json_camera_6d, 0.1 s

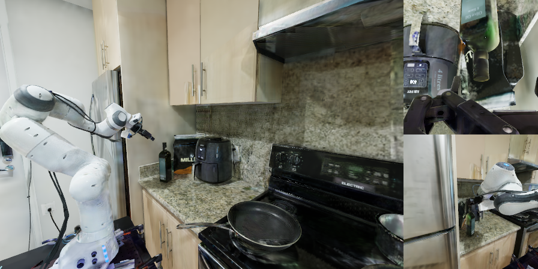R -363 33 1189, 56 60 57, -64 -11 76, 88. Camera 544, 0 -99 -14
{"arm": {"position": [-0.363, 0.033, 1.189], "rotation": [-0.516, 0.792, -0.326, -0.644, -0.109, 0.757], "gripper": 0.088}}

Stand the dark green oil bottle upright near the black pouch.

{"arm": {"position": [-0.359, 0.030, 1.188], "rotation": [-0.509, 0.802, -0.312, -0.637, -0.106, 0.764], "gripper": 0.088}}
